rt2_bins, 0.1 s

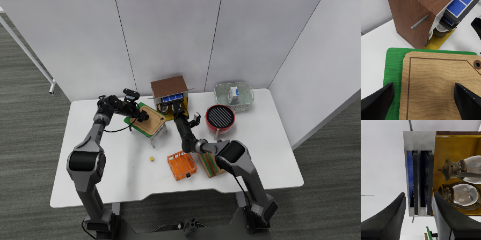R 494 5 161, 97 23 -1, 0 -1 -100, 34. L 461 179 171, 32 -40 -86, -59 -79 15, 80. Camera -97 25 1035, 51 -4 -86, -6 -100 0

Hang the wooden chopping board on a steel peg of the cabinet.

0 120 129 129 128 129 137 164 127 127 127 127 129 129 50
